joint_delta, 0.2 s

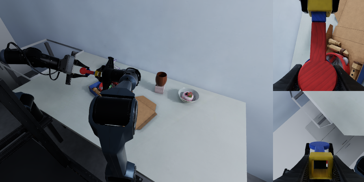R joints 24 91 -60 84 54 24, 271 20 264, 10 94 -34, -68 -18 -71, 26. L joints -42 60 -43 15 24 40, 262 108 252, 70 -45 -54, -67 -19 -72, 39. Camera -109 -429 657, 63 39 -67, 52 -85 0

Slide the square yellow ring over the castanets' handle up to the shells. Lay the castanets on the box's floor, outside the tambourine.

R521510487506480497487 L500500500500500501487
